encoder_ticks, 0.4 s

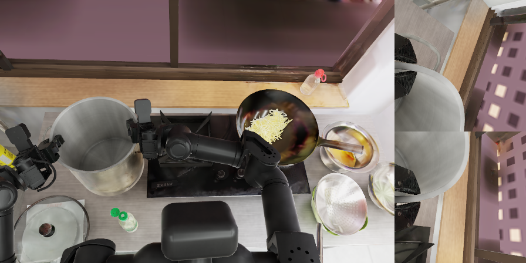R joints -76 -5 80 -89 -114 13 -70, 539 196 390, 69 31 -66, 25 -95 -18, 12. L joints 12 52 40 -118 109 61 51, 462 477 391, 75 11 -65, 30 -94 18, 12. Camera 0 37 1347, 46 -7 -89, -3 -100 7
1183,1988,2962,1034,754,2196,1255,12,2181,2644,2508,705,3291,2748,2628,12

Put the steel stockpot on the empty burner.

1085,1974,2912,1037,660,2235,1226,0,2104,2785,2470,740,3465,2693,2729,0
